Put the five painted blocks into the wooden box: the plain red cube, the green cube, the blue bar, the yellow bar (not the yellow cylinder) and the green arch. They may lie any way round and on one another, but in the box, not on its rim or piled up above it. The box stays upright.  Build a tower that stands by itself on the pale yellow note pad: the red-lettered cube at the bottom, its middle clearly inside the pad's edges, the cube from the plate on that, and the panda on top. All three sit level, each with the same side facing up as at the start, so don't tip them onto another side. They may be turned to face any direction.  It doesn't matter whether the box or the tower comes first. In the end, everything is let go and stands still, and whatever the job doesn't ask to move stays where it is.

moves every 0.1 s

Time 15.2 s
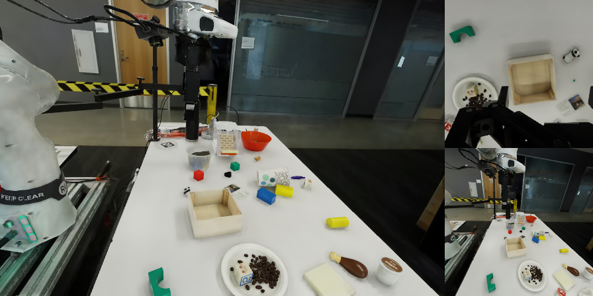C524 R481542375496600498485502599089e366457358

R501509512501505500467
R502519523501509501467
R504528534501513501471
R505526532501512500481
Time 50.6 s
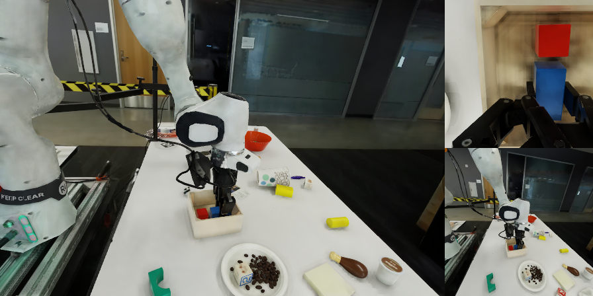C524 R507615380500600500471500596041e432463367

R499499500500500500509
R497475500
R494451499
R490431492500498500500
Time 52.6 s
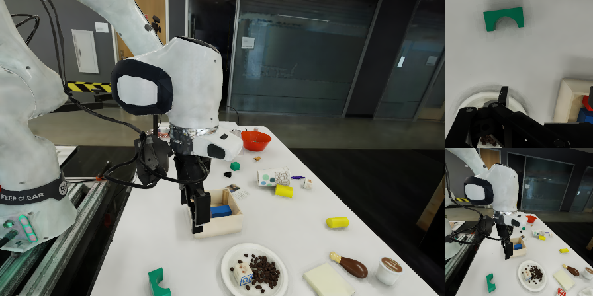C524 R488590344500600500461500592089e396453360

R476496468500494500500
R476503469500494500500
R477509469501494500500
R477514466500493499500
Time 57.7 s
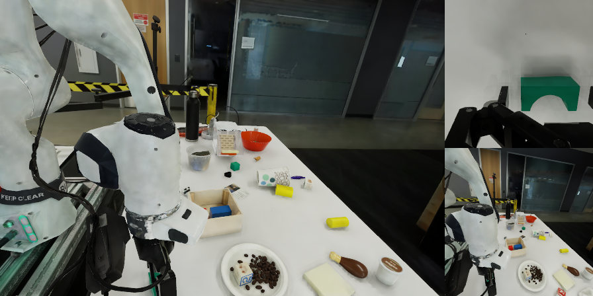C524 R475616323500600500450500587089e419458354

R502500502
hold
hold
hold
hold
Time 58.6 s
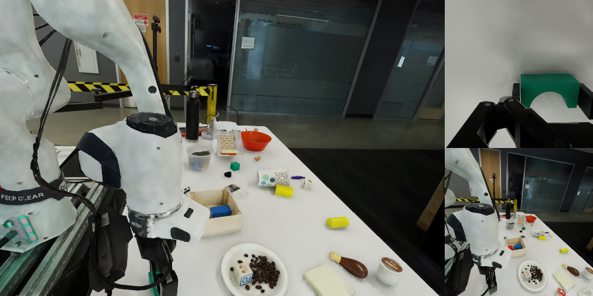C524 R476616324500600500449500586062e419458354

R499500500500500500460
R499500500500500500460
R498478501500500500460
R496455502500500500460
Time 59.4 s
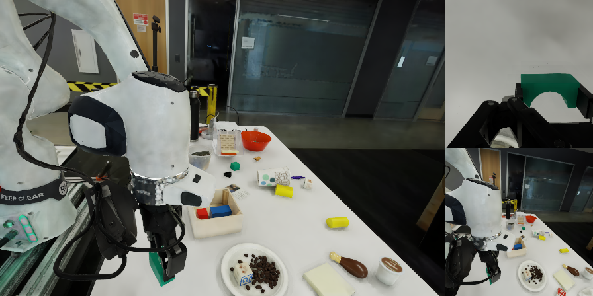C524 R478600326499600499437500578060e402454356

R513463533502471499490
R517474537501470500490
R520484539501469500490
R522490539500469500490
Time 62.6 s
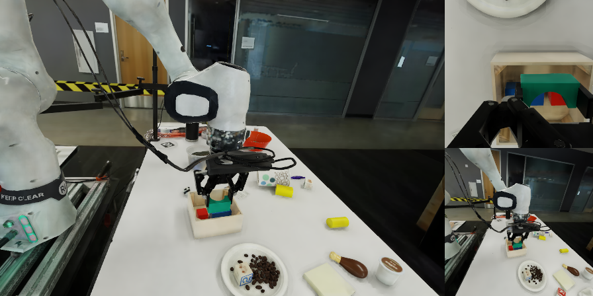C524 R504598370499600500404500471060e416456365

hold
hold
hold
hold
R503514500
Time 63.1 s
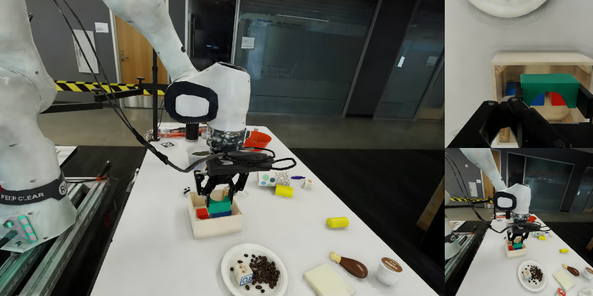C524 R504599370500600501404500471060e417457365

R505526501
R505532501
R503534500
R503531499
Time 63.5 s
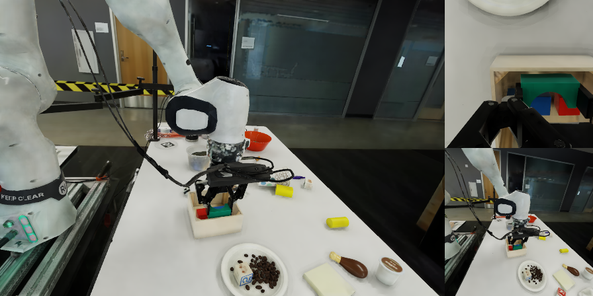C524 R504606370500600501404500471060e422458367

R502525499
R502520498
R502516498
R502512498
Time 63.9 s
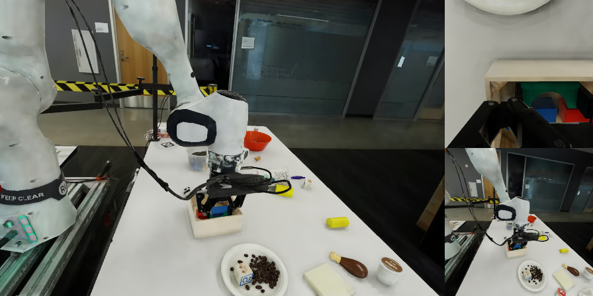C524 R505613370499600500404500471060e428462369

R502510498
R501509498
R498505498
R496500498
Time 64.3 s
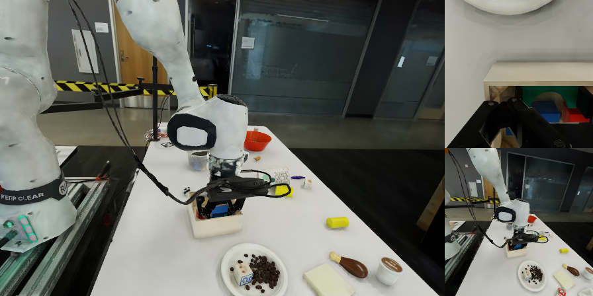C524 R505615370500600500404500471060e430463369

R496500498
R496500498
R496500498
R496500498
R496500498
R496500498
R496500498
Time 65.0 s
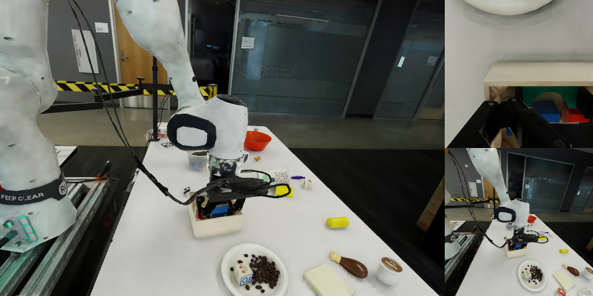C524 R505615370500600501404500471060e430463369

R496500498
R496500498
R496500498
R496501499
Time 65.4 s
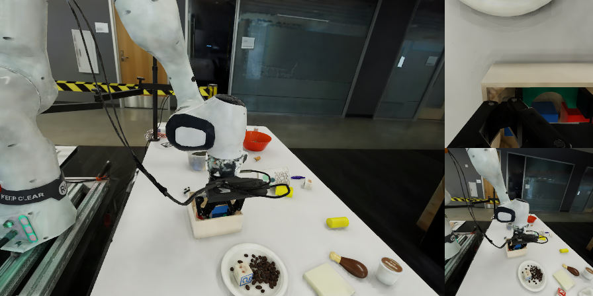C524 R504615370500600501404500471060e430462369

R497501500
R498501500
hold
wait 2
R499500500499500500514
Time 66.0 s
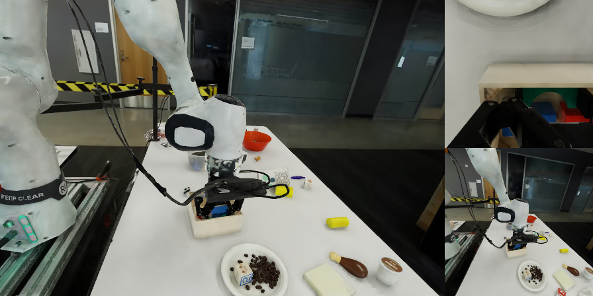C524 R504615370500600501404500471060e430462369

R499500500499500500513
R499500500499500500513
R502499501500501500507
R505472501
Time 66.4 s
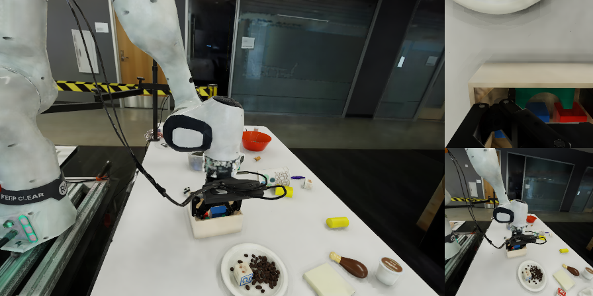C524 R502616370499600500405499470073e430462369

R502448501
R508429506502505499500
R512417511504509499500
R521431519505510499512
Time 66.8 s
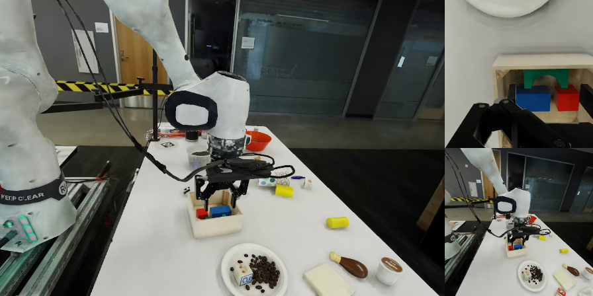C524 R505603370500600501404501473073e420458366

R528449524505510500512
R533467527504510501508
R538484531505510503500
R542493534505510503500
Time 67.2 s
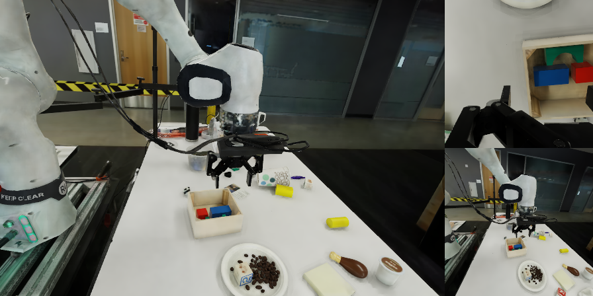C524 R514588377504600505402505483084e415456365

R546499535505510503500
R536503527504508503500
R537504528504507503500
R539503529505508503500
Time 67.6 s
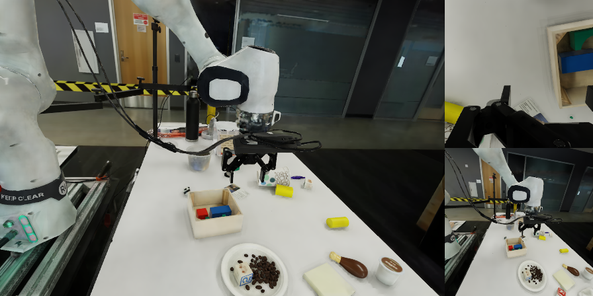C524 R524589383504600508401505490084e422459368

R544500534505509503500
R535500528505507503500
R537500530505507503500
R539501531505508503500
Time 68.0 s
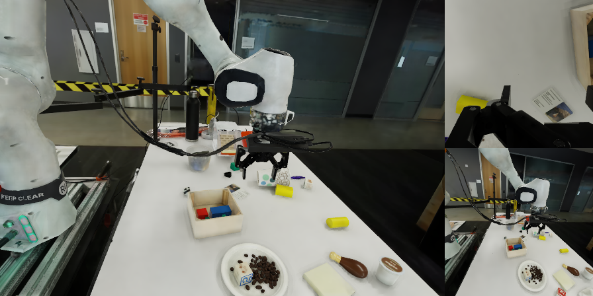C524 R532589389505599511400505496084e429462371

R544500534505509503500
R535500529505507503500
R536501530505507504500
R538502532505507504500
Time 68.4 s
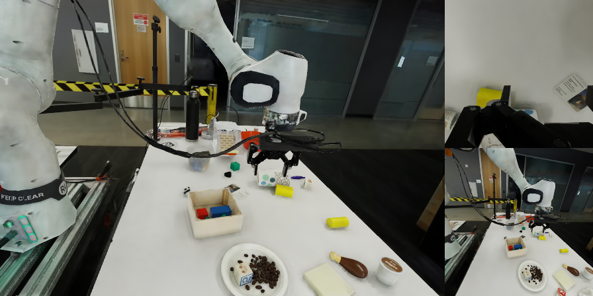C524 R542589395505599513400505503084e435466373

R544501535506508503500
R535501530505506503500
R535507530505507503500
R536513531506507503500
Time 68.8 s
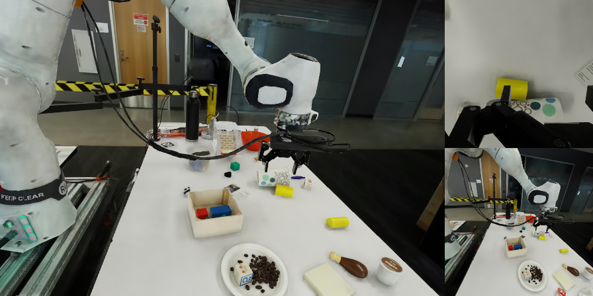C524 R551589401506599516401504509084e442471375

R538515533506508503500
R531513529505506503500
R525517524505506504500
R518519520505505504500
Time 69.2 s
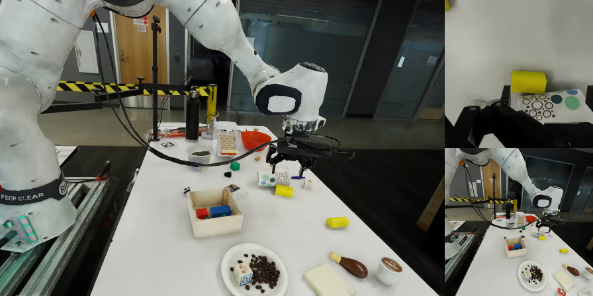C524 R560594407506598519401503516084e449478378

R514519518505505503500
R512517516504504503500
R511513515504504502500
R511510514504503501500
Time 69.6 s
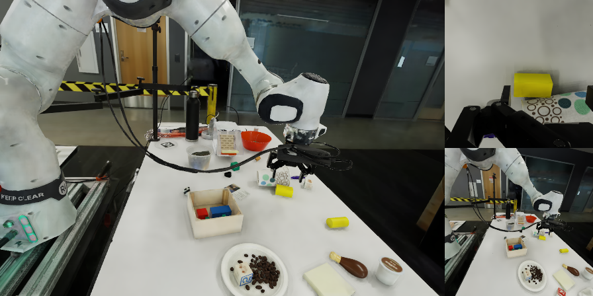C524 R561600409505598520402501519084e453482379

R510508513504503501500
R511508512504503501500
R511508512504503500500
R511508512504503500500
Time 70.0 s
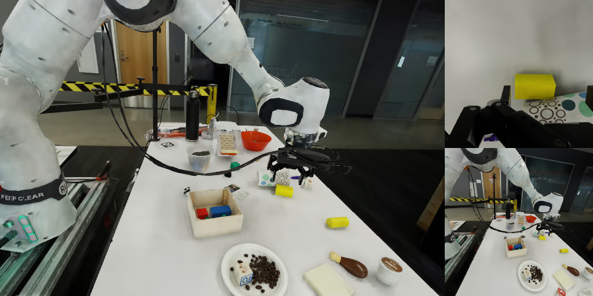C524 R562603410504598521402500520084e454484379

R510506511504503500500
R510503511504503500500
R509501510503502500500
R509499509503502500500
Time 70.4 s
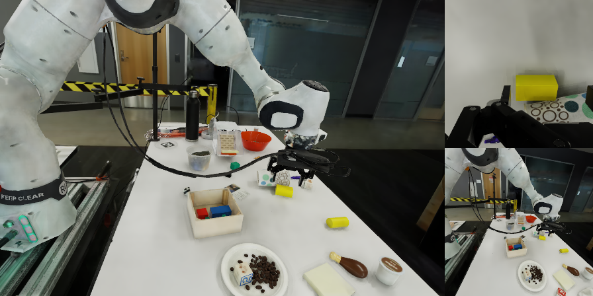C524 R562604410504598521402500521084e455485379

R508499509503502500500
R508499509503502500500
R506500507503501500500
R504501505
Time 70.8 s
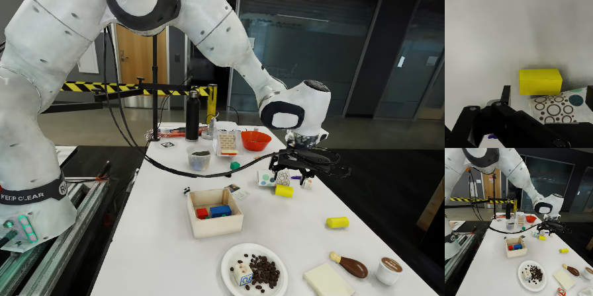C524 R564604412505597523403500523084e456486379

R502501502
hold
hold
R498499500
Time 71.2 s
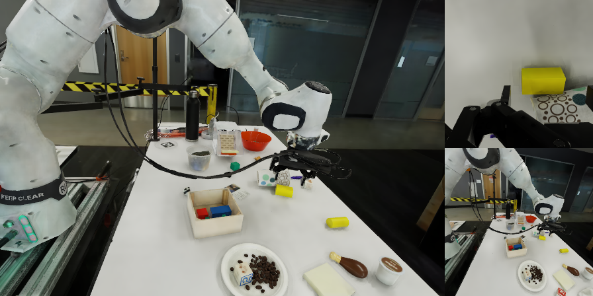C524 R565604413505597524403499523084e457488379

R498499500
R497499500
R497499500
R497499500
R498499499
R498499499
R500511504
R503521507
R504524508500498500500
R507528508
R510526507
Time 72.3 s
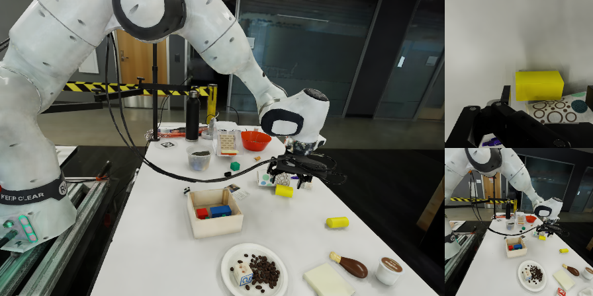C524 R563609415503597524402497522084e458490380

R512523506
R512520505500500497500
R512517504500500496500
R512515504500500496500
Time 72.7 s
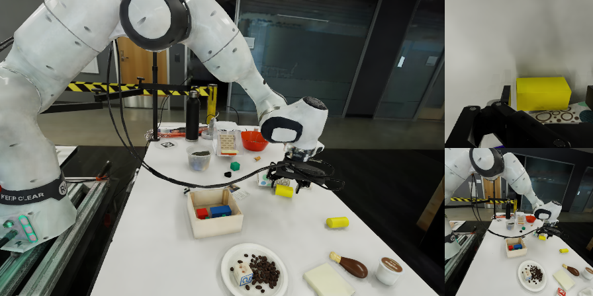C524 R564615416502597524402496521084e460494381

R511511503500500497500
R508507502500501497500
R504503500500501497500
R502501499500501497500
